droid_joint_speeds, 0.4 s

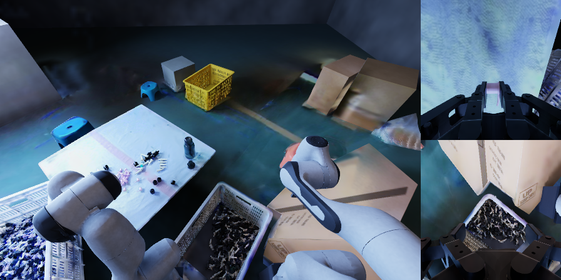R joints 1 -42 1 -154 -1 112 44, 326 -299 311, 0 -3 -100, -100 -5 0, 85. L joints 41 24 12 -128 -8 150 136, 316 743 48, -2 0 -100, -85 53 2, 18. Camera -89 80 1114, 67 -1 -74, -2 -100 -1

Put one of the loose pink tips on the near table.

[0.00, 0.00, 0.00, 0.00, 0.00, 0.00, 0.00, 0.00, 0.03, 0.10, -0.03, 0.02, -0.06, 0.08, 0.04, 1.00]
